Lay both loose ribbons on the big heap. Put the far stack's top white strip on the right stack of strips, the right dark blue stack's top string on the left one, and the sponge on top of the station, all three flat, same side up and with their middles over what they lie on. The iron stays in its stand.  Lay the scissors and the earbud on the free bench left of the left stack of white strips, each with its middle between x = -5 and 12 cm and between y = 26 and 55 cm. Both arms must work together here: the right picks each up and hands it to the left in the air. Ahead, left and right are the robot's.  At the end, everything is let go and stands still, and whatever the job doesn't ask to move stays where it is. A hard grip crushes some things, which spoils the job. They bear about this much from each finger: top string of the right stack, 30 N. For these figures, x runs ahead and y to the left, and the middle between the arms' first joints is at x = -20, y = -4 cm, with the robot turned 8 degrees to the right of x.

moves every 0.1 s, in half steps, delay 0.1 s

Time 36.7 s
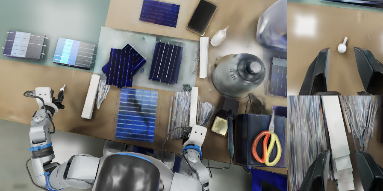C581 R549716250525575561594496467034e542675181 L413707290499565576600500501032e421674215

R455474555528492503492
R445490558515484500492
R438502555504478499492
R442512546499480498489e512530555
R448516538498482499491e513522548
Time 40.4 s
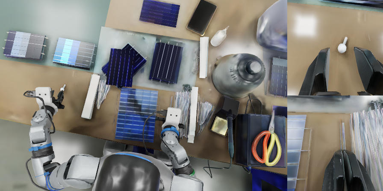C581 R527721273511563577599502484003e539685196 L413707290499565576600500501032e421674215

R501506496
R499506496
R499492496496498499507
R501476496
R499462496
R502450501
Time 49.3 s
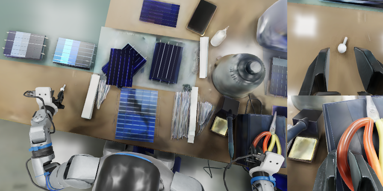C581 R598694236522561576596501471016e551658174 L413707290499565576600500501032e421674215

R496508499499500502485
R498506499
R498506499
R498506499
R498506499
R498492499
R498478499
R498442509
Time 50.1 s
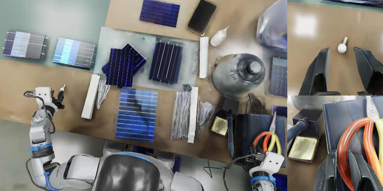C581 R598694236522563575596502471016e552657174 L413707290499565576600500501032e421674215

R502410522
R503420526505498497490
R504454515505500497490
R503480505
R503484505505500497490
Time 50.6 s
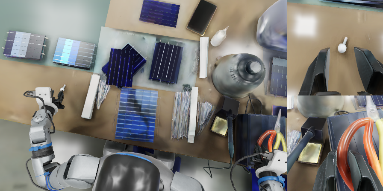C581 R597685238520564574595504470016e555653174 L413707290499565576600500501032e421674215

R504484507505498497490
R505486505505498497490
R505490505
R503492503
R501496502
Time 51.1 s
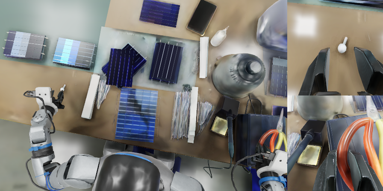C581 R598683238521562575596503471016e555652174 L413707290499565576600500501032e421674215

hold
hold
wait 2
R506480523503498495490 L511498501501510496500
R512460545506496492490 L519496503502520491500
R515448558510496489490 L526494504503526487500
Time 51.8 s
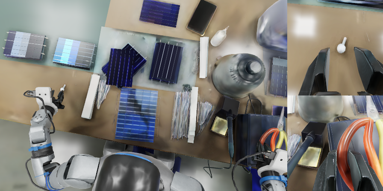C581 R598681241521561577596501473016e556652175 L414707290502564577600499498032e421674215

R513466536507500494490 L519496503502518491500
R498474540503496497490 L521496501502518491500
R484478550501490496490 L525496502501522489500
R472472567502484493490 L528494503501528487500
R478488543501490496490 L517496502500518492500
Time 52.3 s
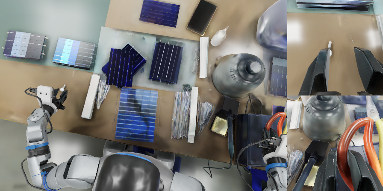C581 R597671255518556581598496480016e563650182 L420705290523562575597490479032e419671215

R469498539498488499490 L516498500500518492500
R456506545496484499490 L521496501501522489500
R441504559496478499490 L525496502501526489500
R459506540496486499490 L518496504502518491500
R458510536496486499490 L519496503502518491500
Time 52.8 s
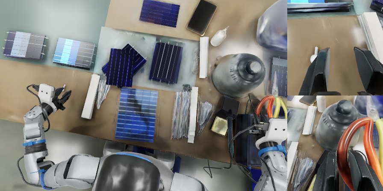C581 R589670264510556582599494492016e566649188 L423704290537560571592484465032e418669217

R451512542496482499490 L523492502502522491500
R436510554495476497490 L530490503504526491500
R456510536496484499490 L521494501502520493500
R456512536494484500490 L523494500502520493500
R451510542494484500490 L527492501502522493500
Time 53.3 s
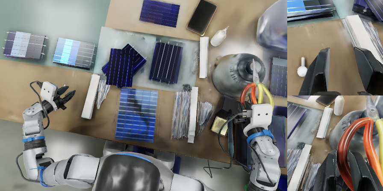C581 R578672274499559581600493506016e570647195 L429703290553555564584478450032e417668221

R438508555495478497490 L533488502502528493500
R460512535496486499490 L523492500503520495500
R460514535494486500490 L524492498503520495500
R455512541494484500490 L532490498503522495500
R441510553496478499490e508492564 L539486498503528495500
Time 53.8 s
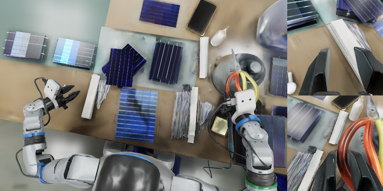C581 R566672284487560579597491523016e572644204 L435700290566551555573475436032e416668224

R461518533494486500490e503504545 L529490499503520497500
R459526525489484499490 L531490498503522497500
R453528525489480497490 L539486498506526498500
R438520533493474498490 L545482497506530498500
R435530519491472498490 L552480495506534500500
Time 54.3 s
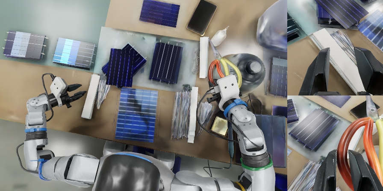C581 R552673292473562574592493540016e573644215 L443697289576548544559476423032e416668227

R430532510491468496490 L562476492508538500500
R445524504493474496490 L552480493508530500500
R442520492495470497490 L553478490509532502500
R437522479498466499490 L560474491509534504500
R442514482500470500490 L554476492509530504500
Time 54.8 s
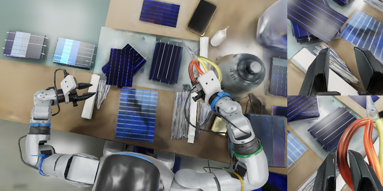C581 R540679292460566564582496556016e572647221 L453693288584546528541481411032e417667231

R444512475502470501490 L553480490507530504500
R441516466501468502490 L557478489509532504500
R444512467502470501490 L552478493509530504500
R443512463502468501490 L553482488507530504500
R439516458501466504490 L555480490508532506500
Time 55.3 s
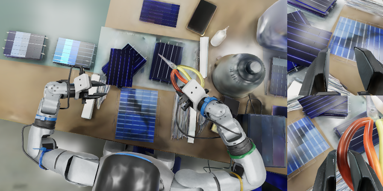C581 R528683285445565552568499573016e571650221 L465688286587547512520488403032e418666238

R444516459501468504490 L553480490507530504500
R442516459503468503490 L553482488507530504500
R444516459502470501490 L551482489507528504500e513484540
R444516459501470502490 L551482489507528504500e513484540
R464510474501480502490 L533490491503518503500
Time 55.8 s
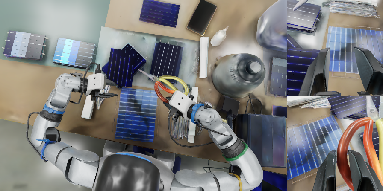C581 R516687275433563538550502587016e571652220 L476684284586550496498495400032e421665246

R470510479502482501490 L531488492502516499505
R473508482502484501490 L528486495502514499505
R470508479502482499490 L528484497504514499500
R475506482500486500490 L522490498502512501500
R478504485502488499490 L518492499504510501500
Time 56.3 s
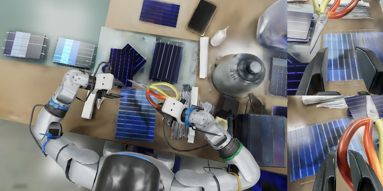C581 R509690270427563528539503592016e570655221 L482681282585551486485497401036e423663251

R480504489502490499490 L516492500504508501500e504486515
R483504490502490499490 L515492500504508501500e504484514
R483504490502490501490 L516488500502508499500
R483504490502488501490 L518488499501508498500
R483500492502490501490 L513490501
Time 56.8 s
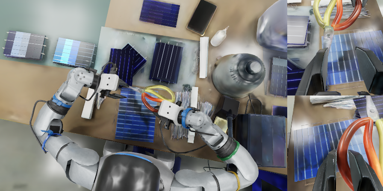C581 R507691267425562524533504594016e570656222 L485681282582554482479499402036e424662253

R489500497502494499490 L507492502
R494498500 L505492505
R494498500 L505492505
R496498499 L503494503
R496498501 L501496502
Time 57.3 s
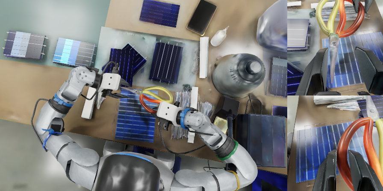C581 R506691267425562522531504595016e570656222 L486680282583553482478500402036e425662254

hold
hold
hold
hold
L515510502
L528520503
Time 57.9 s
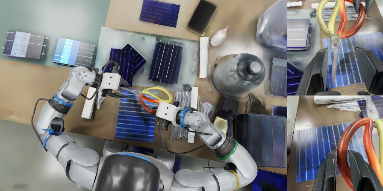C581 R505691267425562522531503595016e570656223 L486680282583553481478500402036e425662255

L526526504
L518528506
L516524504
L516522504
L511520503
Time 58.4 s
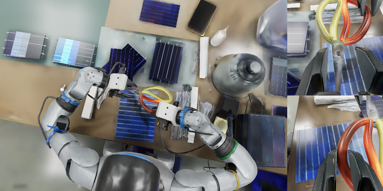C581 R505691267425562522531503595016e570656223 L491684282583552480478499403036e428665256

L507514504
L505514503
L504516501
L504520501
L500518500
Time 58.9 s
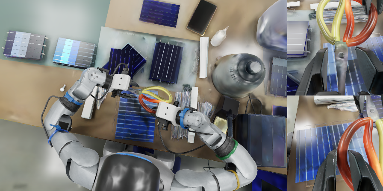C581 R505691267425562522531503595016e570656223 L493687283583552481478499402036e429666257

L500512500
L498508501
L498506501501500502464
L498506501501500502464
L499506498501500502477
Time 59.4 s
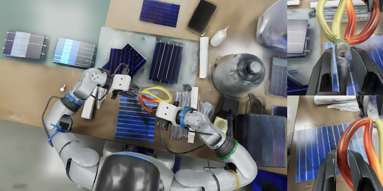C581 R505691267425562522531503595016e570656223 L493688283583552481478499402021e430667257

L499504498501500502482
L499504498501500502482
L499504498501500502482
hold
hold
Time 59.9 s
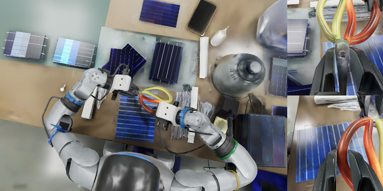C581 R505691267425562522531503595016e570656223 L493688283583553481478499402018e430667256

hold
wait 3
R498498501500500500514
R498498501500500500511
R521480501498510499509
R544466495493520496500 L503490503
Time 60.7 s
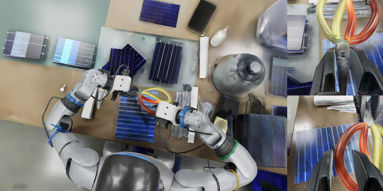C581 R505690267425562523531502595025e570656222 L493690282582554481478498402018e430667256

R556482502488532495500 L503490503
R552508509487540497500 L503490503
R540524512489534497500 L472492505501496496490
R536522511491528496500 L442492507501492498490
R529520509493520496500 L420494509501490498490
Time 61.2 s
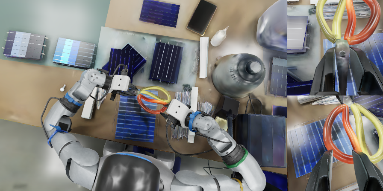C581 R515689269433565535551506586026e572651216 L490689283582554483480499402018e428666255

R521518503493514496500 L448490505501494498490
R524520504493518496500 L448494505501482496490
R531524506490522494500 L437500506501470498490
R526520504491518496500 L448502505501474498490
R528522505491520496500 L453492510505472497490
